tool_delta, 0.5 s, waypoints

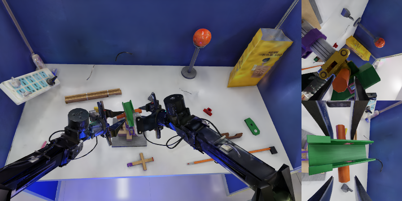R 24 676 378, -66 58 47, -18 -73 66, 30. L -51 686 365, 73 33 60, -21 -73 66, 27. Camera 853, 7 84 54, 100 -8 0

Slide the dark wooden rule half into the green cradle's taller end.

R410489466517481502508 L503498466500501499501
